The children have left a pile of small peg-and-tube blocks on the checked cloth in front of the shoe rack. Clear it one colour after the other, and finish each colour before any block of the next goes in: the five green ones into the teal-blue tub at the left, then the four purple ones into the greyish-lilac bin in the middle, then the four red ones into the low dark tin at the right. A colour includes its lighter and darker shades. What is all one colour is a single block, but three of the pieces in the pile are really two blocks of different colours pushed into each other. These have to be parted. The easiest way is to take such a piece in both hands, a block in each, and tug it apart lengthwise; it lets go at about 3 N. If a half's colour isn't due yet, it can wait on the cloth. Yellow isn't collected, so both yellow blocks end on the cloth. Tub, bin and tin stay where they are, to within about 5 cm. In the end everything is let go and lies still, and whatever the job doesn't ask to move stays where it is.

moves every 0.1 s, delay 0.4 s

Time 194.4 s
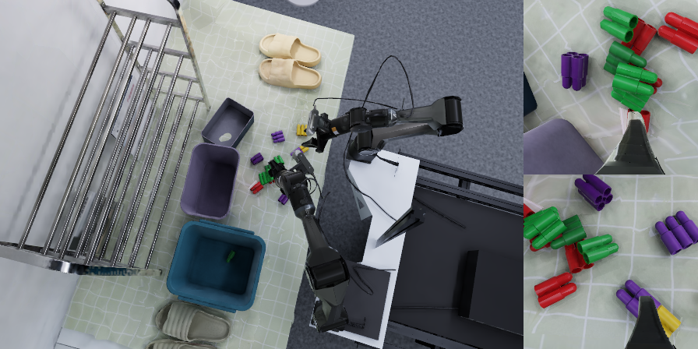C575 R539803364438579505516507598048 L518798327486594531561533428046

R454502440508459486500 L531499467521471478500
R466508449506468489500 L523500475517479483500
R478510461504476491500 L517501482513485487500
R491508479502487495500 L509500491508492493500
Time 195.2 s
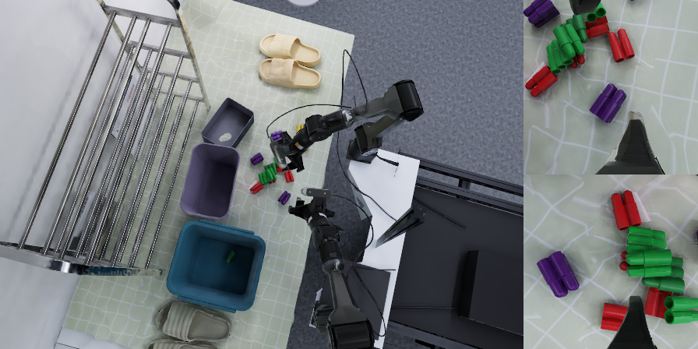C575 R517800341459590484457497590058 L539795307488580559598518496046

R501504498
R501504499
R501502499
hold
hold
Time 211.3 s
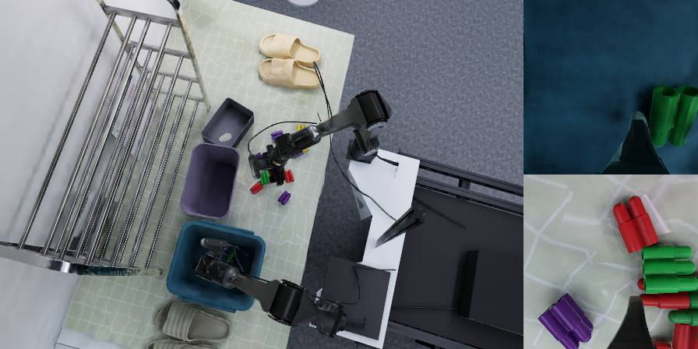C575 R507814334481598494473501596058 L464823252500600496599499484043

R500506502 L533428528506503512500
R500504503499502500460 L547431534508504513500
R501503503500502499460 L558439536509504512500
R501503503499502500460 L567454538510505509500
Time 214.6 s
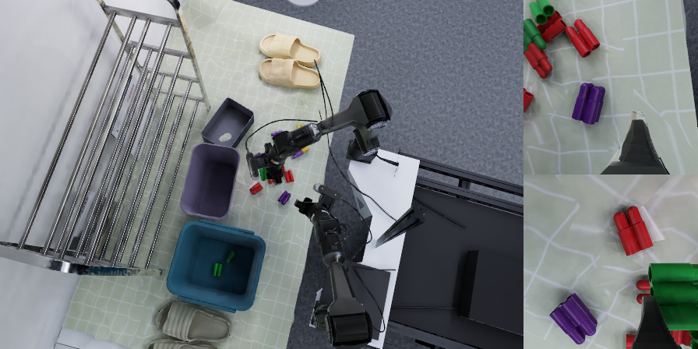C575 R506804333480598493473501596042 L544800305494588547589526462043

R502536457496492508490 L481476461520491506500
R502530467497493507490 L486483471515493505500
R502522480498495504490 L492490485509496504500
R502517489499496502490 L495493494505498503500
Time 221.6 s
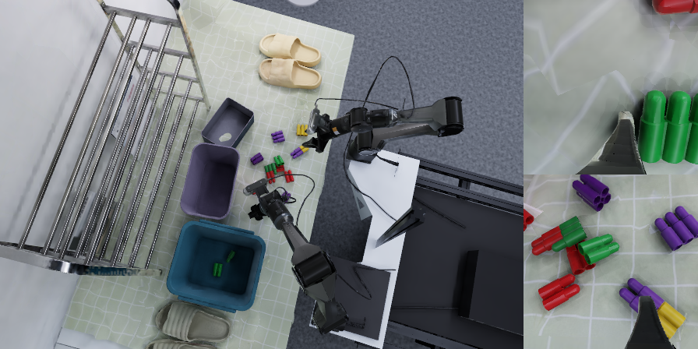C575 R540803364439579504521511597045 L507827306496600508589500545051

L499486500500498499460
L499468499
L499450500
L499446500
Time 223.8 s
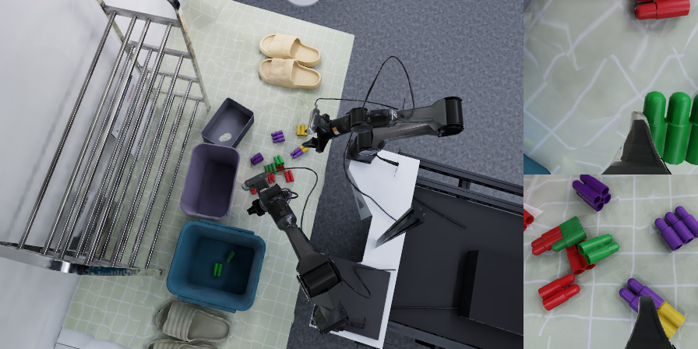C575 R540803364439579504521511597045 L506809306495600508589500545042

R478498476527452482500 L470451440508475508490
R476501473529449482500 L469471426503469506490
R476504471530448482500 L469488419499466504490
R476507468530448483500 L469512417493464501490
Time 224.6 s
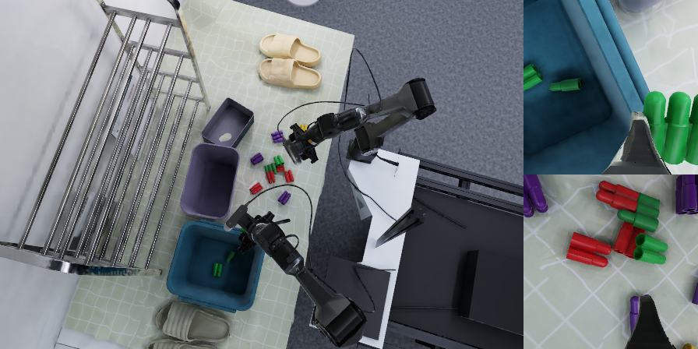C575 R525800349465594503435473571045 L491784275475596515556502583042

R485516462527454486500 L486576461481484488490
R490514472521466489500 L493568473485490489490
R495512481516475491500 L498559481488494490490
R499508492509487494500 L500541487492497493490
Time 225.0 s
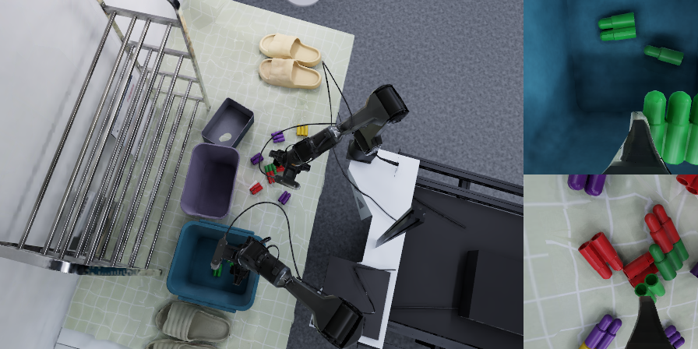C575 R518802337475596514406472521045 L483796256480598492528513595042

R501505498505494496500 L501528491495499496490
R502504501503498498500 L501516493497500498490
R502504502502499498500 L501510495
R502504502 L501508495
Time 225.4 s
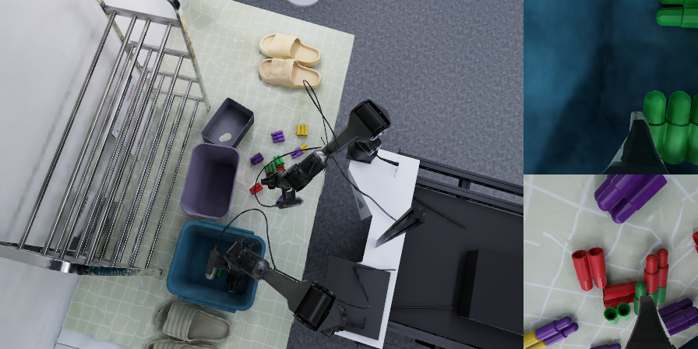C575 R514806326477594525404483477045 L482818248495597474518526595042

R502504502 L501507495
R502503502 L501507495
R501502501 L501507495
L501506496
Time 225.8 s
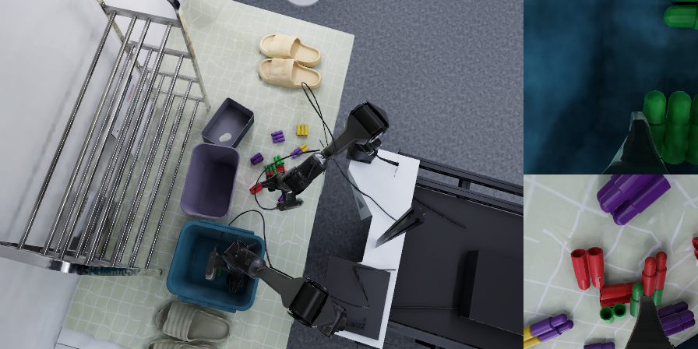C575 R514806326477594525404484475045 L481820247496596474517526595042

L500503498
hold
hold
hold
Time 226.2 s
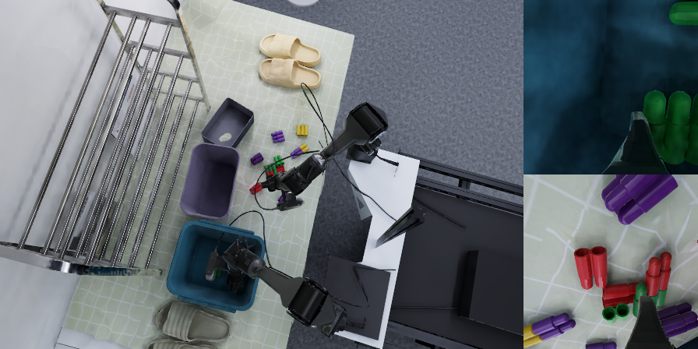C575 R514807326478594526404485475045 L482821246497596472518528594042

hold
hold
R498507502500501497500 L500500500500500500517
R496514504501502494500 L501500500500500500517
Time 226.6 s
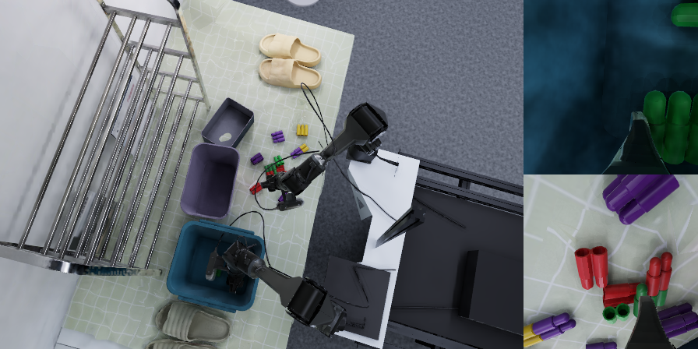C575 R514807326479594527404485475045 L481822246496596472518528594042

R492528507502502492500 L501500500500500500515
R489539509502501490500
R491542513503500491500 L500493501
R493541514503499493500 L500487502
R495529510501500497500 L502470508504502504500
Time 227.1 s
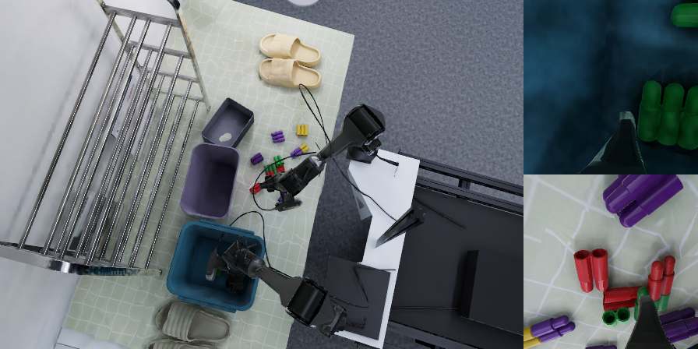C575 R513810327482594528404489475045 L482822246496596472518528594057

R497520507500501500500 L503453514508505507500
R499511505 L508437526515511512500
R500506504 L515431536520516515500
R500504503500501500460 L524433546525523517500
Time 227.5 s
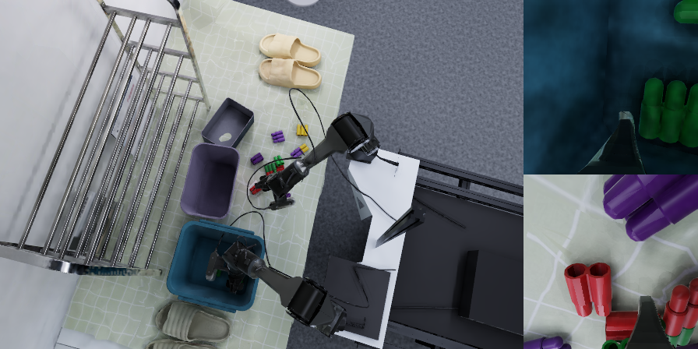C575 R511823331492594532403500475045 L482821246497596472518528594057

R501504503500501500460 L532439551526527517500
R501503503500501500469 L541450557526532516488
R501503503500501500477 L547456560526534515488
R501495501500500500477 L550466557524533513493
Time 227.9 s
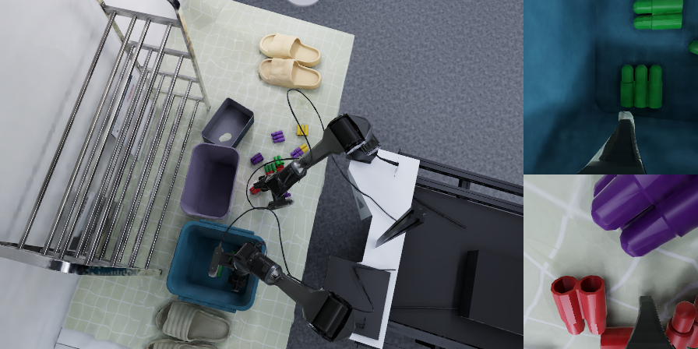C575 R510826332492595532403500475038 L484802253480597488525517595057

R501487499500498501477 L550471553523531511500
R501468498499498504490 L539479541519523508500
R501451497498499507490 L528483530515517506500
R501449497497499509490 L516488518509510504500
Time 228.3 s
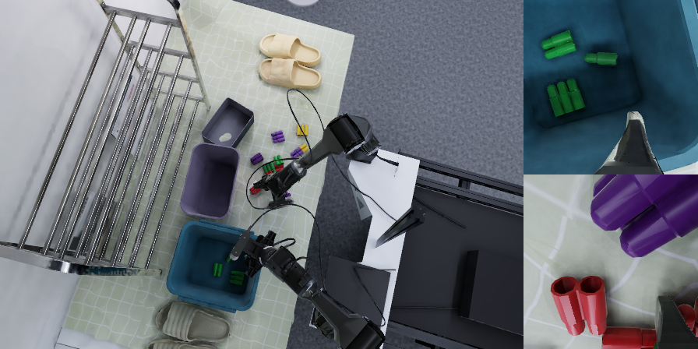C575 R510826332492595532403500475024 L496786270466591524554498584047

R501454495497498509490 L509491510505506503500
R500470495498498506490 L505494506503503502500
R500482496499499504490 L503494504503502501500
R500490497 L502495504503502501500
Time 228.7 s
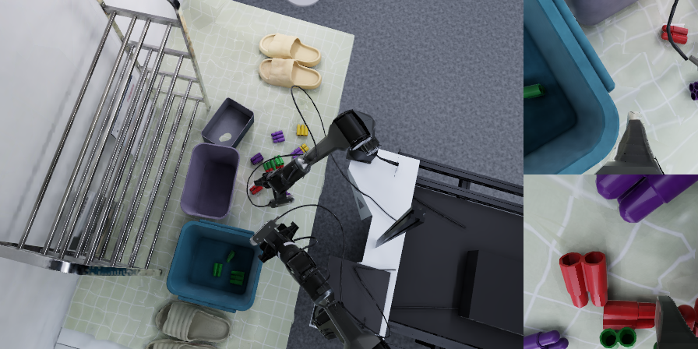C575 R511818332489595530403496476024 L508781281468582547573489568046

R499491496 L502494503502502501500
R500492496 L502495502
R500492496 L501497502
R499493497 L501498502
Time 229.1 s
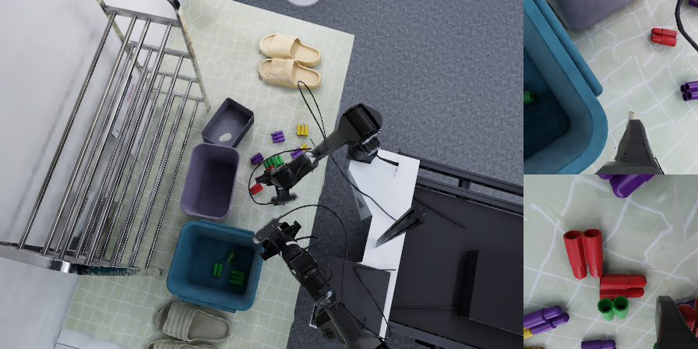C575 R511810332483594529404490475024 L509780283468581550574489566046

R499495498 L501498501
R499497499
hold
hold
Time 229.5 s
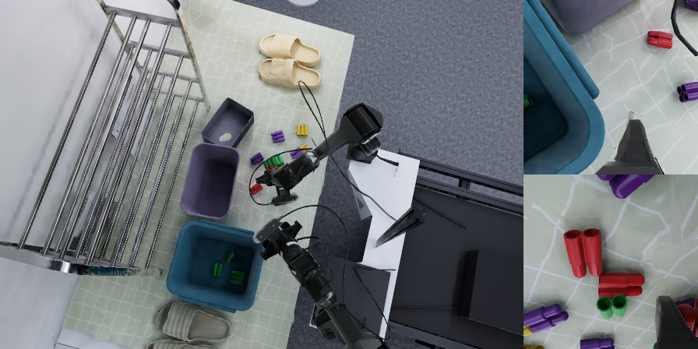C575 R511809331482594528404489475024 L509780283468580551575488565046

hold
hold
R503502499497506499490 L504497505504498497489
R507504498494512498490 L508495510507496494489
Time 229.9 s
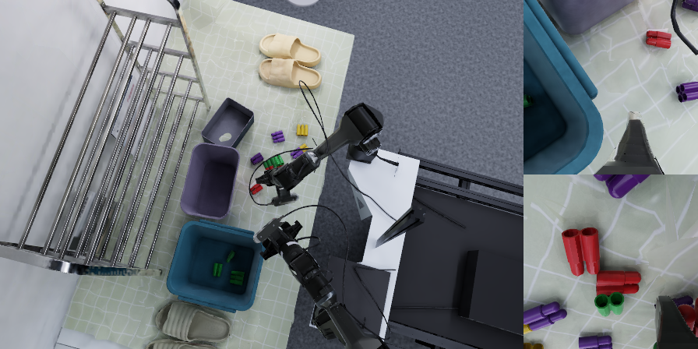C575 R510808331481594528404489474024 L510780283469580551575488565046

R514507493486527496490 L516490519512493487494
R520510489480539494490 L522485525516490482500
R523510485475550492490 L521485523516490482500
R525509482474556490490 L517487519513491484500
R522505478474559488490 L509493511508494490500
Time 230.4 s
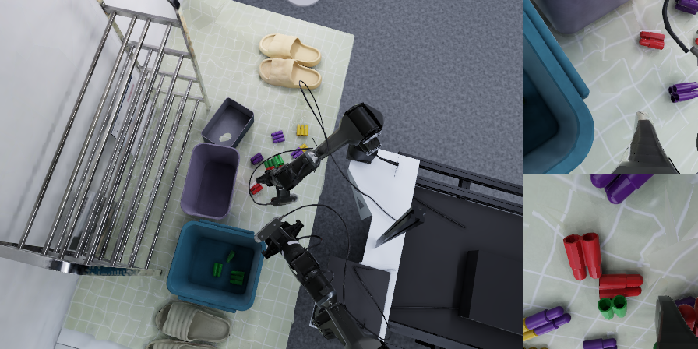C575 R511809330483595527402488481024 L511779285471579554574483565036

R518502475474561486490 L504496506504496495500
R511497473474561484490 L500498503502498498500
R507493472475561483490 L499499502
R501488473475560481490 L498500501
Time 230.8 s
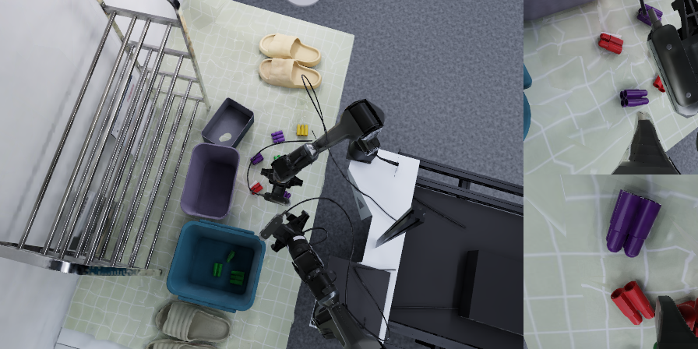C575 R518810326500600507407498536024 L518775292479575563563461567036

R496484474475560479490 L498500501
R490480476475559477490
R486477478475558476490
R481474482474557474490
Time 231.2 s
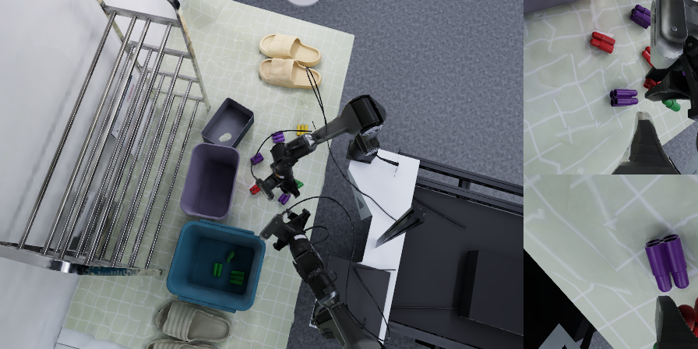C575 R522808317511597477450526583024 L519774293480574564561458567036

R477471485473556472490
R473470491473552472490
R472470495473548473490
R476477499479537479490
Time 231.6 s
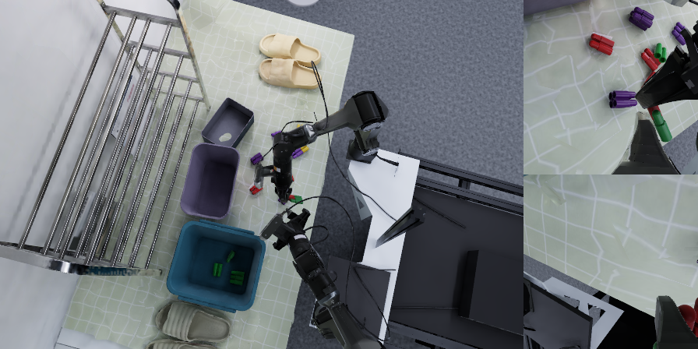C575 R520801310509584447517552584024 L519774293479573565561458567036

R481484501484528484490
R488493502491517491490
R493498503495509495490
R496501503498505498490
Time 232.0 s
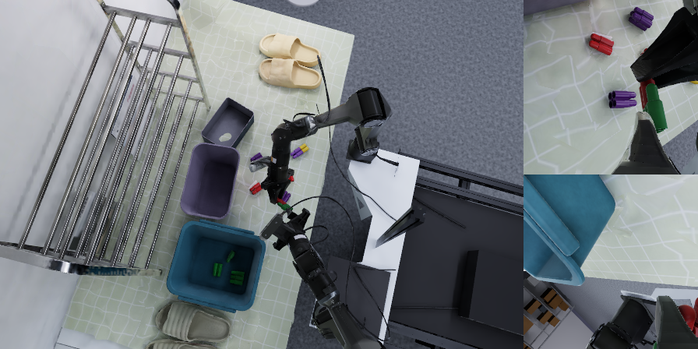C575 R513792306494566425570556544024 L519774293479573565561458567036

R497502503498504498490
R497503503499503498490
R497503503499503499490
R498502503
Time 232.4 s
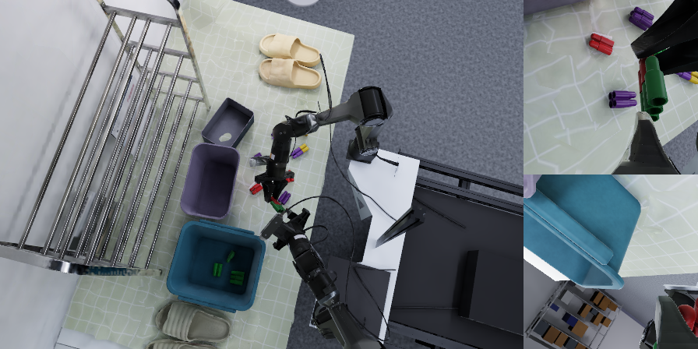C575 R509788306487559421581552526024 L519774293479573565561458567036

R498502502
hold
hold
hold
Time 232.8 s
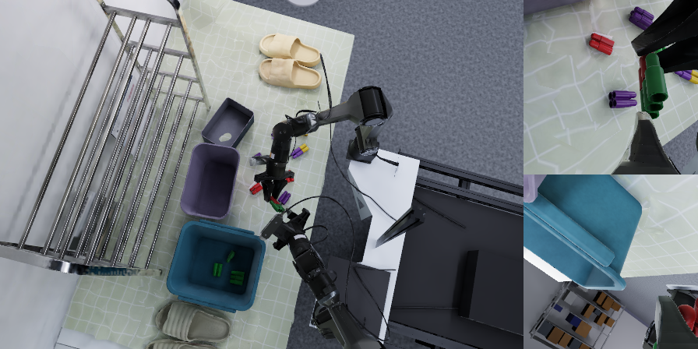C575 R509788306486559420582552524024 L519774293479573565561458567036

hold
L499506502499500501500
L498512504498501501500
L495520509
L494526513
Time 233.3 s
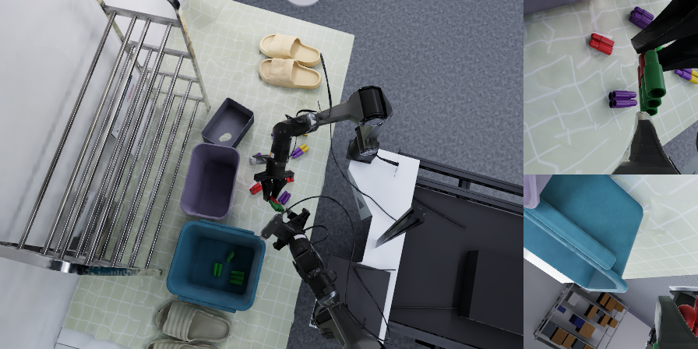C575 R509789306485559420583552523024 L519774293479573565561458567036

L495525512
L497521510
L500513505
L502508501
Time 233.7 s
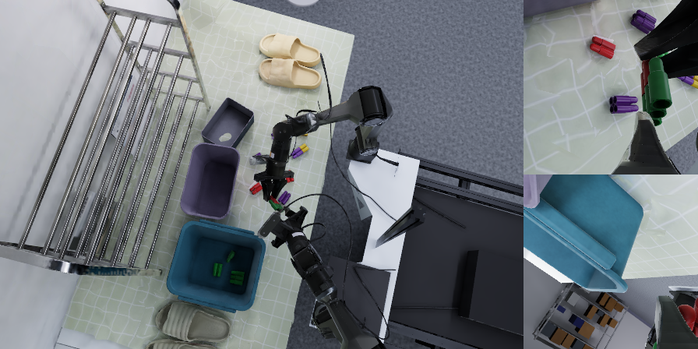C575 R509789306485559420582552523024 L517777295479573565560458568036

L503506499498502500465
L503505498498502500465
L503505498498502500479
L503505498498502500487
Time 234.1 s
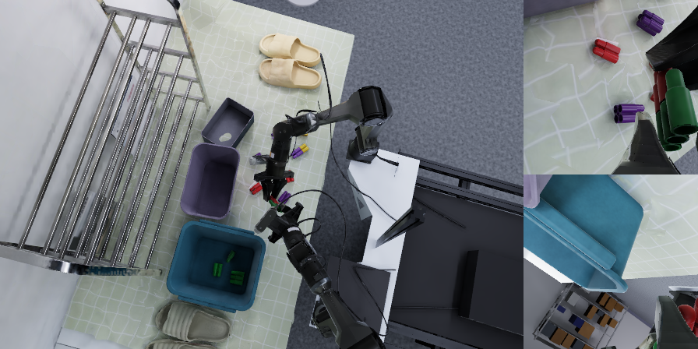C575 R509789306485559420582552523024 L515782299478573564560458568036

R496502503501502500490 L504503498498501499487
R492504506503504501490 L505501499498500498487
R488505509504506502490 L507501497497500497490
R486507511505508502490 L509500494496500497490
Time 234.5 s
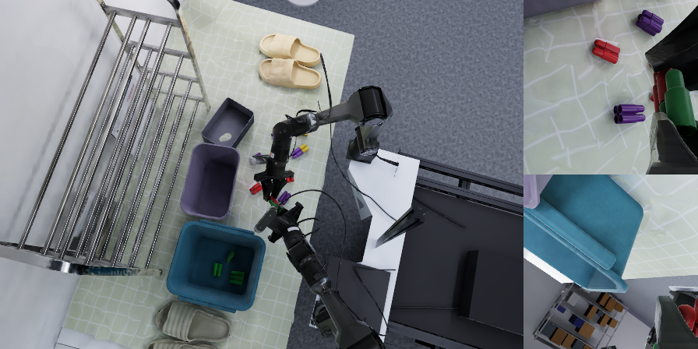C575 R509789306485559420582552523024 L515782299478573564560458568015

R485506511504507502490 L513497489497501497490
R487505511504506502490 L516494485498501498490
R487504510503505502490 L518492483498502498490
R489503509502505502490 L517493483
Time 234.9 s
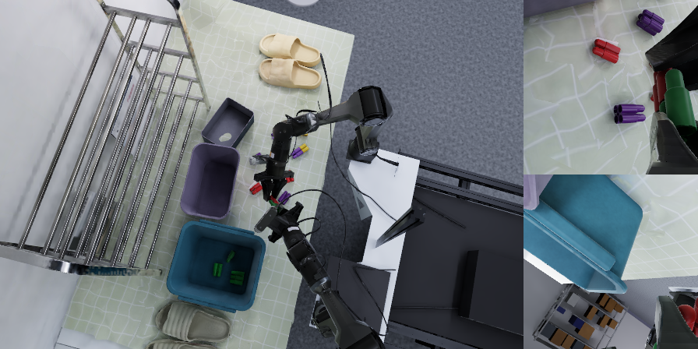C575 R508789307485559421583552523024 L515782299478574564560458569015

R495502504 L509494489
R498501501 L504496493
L502498496
L501498497
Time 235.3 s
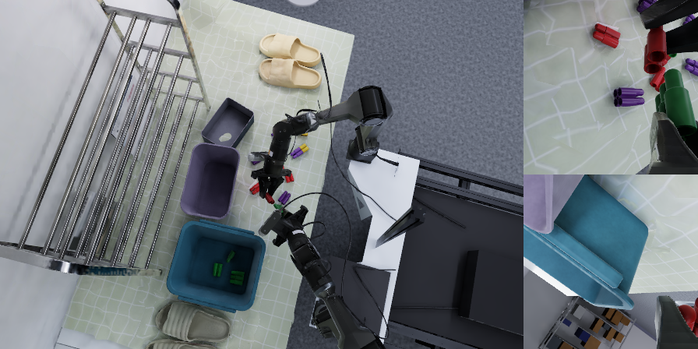C575 R505791310479561424583553520024 L519781295481576562560458569014

L501498497
L500498497
L500498497
hold
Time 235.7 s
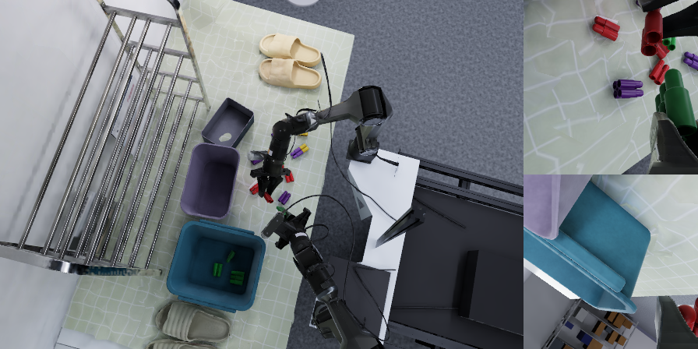C575 R504791310478562424583553519024 L521780294482576562560458569014

hold
hold
hold
hold
